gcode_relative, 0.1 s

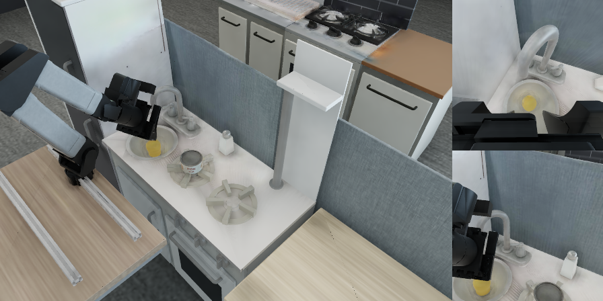R 233 69 43, 65 26 -72, 37 -93 0, 64. Camera -179 -695 796, 50 51 -70, 71 -70 0

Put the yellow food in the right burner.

G91 G1 X5.7 Y2.1 Z-6.3 A0.1 B-0.3 C0.0 S64.0
